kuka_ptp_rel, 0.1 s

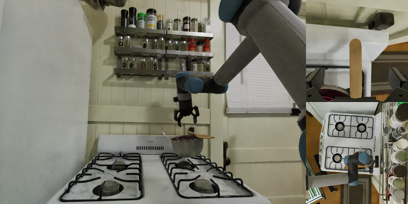R joints -190 -62 87 -132 -104 2, 726 -52 181, 24 -29 -93, -27 -94 22, 85. Camera -52 502 229, 92 -39 8, -39 -92 2

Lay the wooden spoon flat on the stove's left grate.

PTP_REL {A1 -0.12, A2 0.19, A3 0.66, A4 -0.91, A5 0.13, A6 -0.43}
GRIP(48.0)
